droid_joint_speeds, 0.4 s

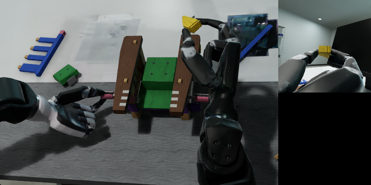R joints -15 -2 13 -22 12 10 -24, 453 -108 273, 57 68 46, 72 -68 11, 21, tips 3 90 173, 5 135 184, -7 91 119, -28 92 121, -46 95 119. L joints -52 50 -66 -9 -152 2 53, 453 108 73, 69 -72 -2, 2 4 -100, 14, tips 14 107 163, 16 148 169, 22 103 108, 41 105 108, 58 110 105. Camera -27 -184 720, 58 25 -77, 16 -97 -19

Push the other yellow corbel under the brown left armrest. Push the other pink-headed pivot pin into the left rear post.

[0.00, 0.00, 0.00, 0.00, 0.00, 0.00, 0.00, 1.00, 0.000, 0.000, 0.000, 0.000, 0.000, 0.000, 0.000, 0.000, 0.000, 0.000, 0.000, 0.000, 0.000, 0.000, 0.000, 0.00, -0.05, 0.00, -0.07, 0.03, -0.14, 0.03, 1.00, 0.000, 0.000, 0.000, 0.000, 0.000, 0.000, 0.000, 0.000, 0.000, 0.000, 0.000, 0.000, 0.000, 0.000, 0.000]
